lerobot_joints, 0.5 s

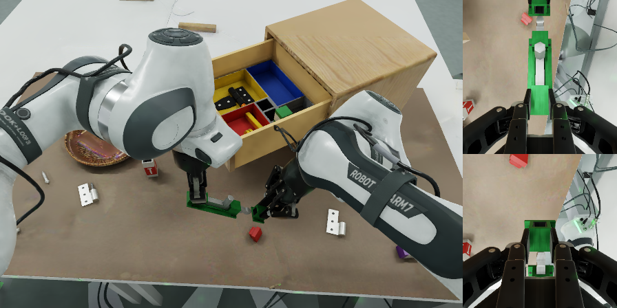R joints 10 -27 16 -143 43 112 92, 303 -64 208, -19 49 -85, -98 -13 14, 24. L joints -19 -22 -20 -119 -15 92 48, 294 76 286, -14 -1 -99, -98 -13 14, 25. Camera -2 -3 862, 57 3 -82, 5 -100 0
{"right_j1.pos": 9.8, "right_j2.pos": -27.1, "right_j3.pos": 16.1, "right_j4.pos": -142.6, "right_j5.pos": 43.3, "right_j6.pos": 111.7, "right_j7.pos": 91.8, "right_grip.pos": 28, "left_j1.pos": -19.0, "left_j2.pos": -22.4, "left_j3.pos": -20.0, "left_j4.pos": -119.5, "left_j5.pos": -14.6, "left_j6.pos": 91.7, "left_j7.pos": 48.3, "left_grip.pos": 28}

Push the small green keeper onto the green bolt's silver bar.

{"right_j1.pos": 10.3, "right_j2.pos": -26.9, "right_j3.pos": 15.7, "right_j4.pos": -142.6, "right_j5.pos": 43.7, "right_j6.pos": 111.6, "right_j7.pos": 91.8, "right_grip.pos": 15, "left_j1.pos": -18.6, "left_j2.pos": -21.9, "left_j3.pos": -20.4, "left_j4.pos": -118.8, "left_j5.pos": -14.6, "left_j6.pos": 91.1, "left_j7.pos": 47.6, "left_grip.pos": 15}
